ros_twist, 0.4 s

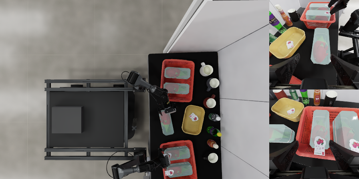R 208 -256 153, 64 18 -75, 23 -97 -3, 98. L 217 79 158, 22 -67 -71, -96 -28 -4, 99. Camera -14 244 2011, -2 1 -100, 100 -1 -2

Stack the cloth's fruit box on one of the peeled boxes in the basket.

right_twist: {linear: {x: -0.003, y: -0.030, z: 0.007}, angular: {x: -0.02, y: -0.04, z: -0.16}}
right_gripper: {position: 0.100}
left_twist: {linear: {x: -0.023, y: -0.001, z: 0.000}, angular: {x: -0.01, y: 0.03, z: -0.09}}
left_gripper: {position: 0.100}
